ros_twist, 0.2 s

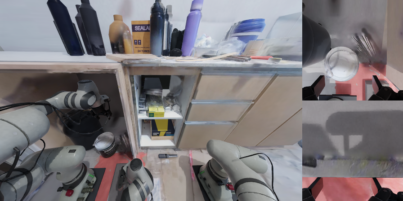R -14 125 35, -1 18 -98, 100 2 0, 88. L 305 369 429, 14 1 -99, 1 -100 -1, 88. Camera -223 -4 949, 84 -3 -54, -3 -100 2

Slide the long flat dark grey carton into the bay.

right_twist: {linear: {x: -0.004, y: 0.052, z: 0.001}, angular: {x: -0.01, y: 0.00, z: -0.02}}
right_gripper: {position: 0.088}
left_twist: {linear: {x: 0.000, y: 0.000, z: 0.000}, angular: {x: 0.00, y: 0.00, z: 0.00}}
left_gripper: {position: 0.088}
